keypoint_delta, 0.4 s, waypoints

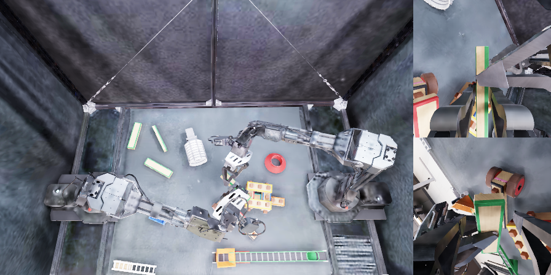R 67 897 224, -34 73 -60, 51 68 53, 59. L 84 902 201, 30 63 71, 53 -73 43, 15. Camera 1056, -2 92 40, 100 2 0

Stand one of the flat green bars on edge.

R499500500522529522480473478 L500500500492511494508489507
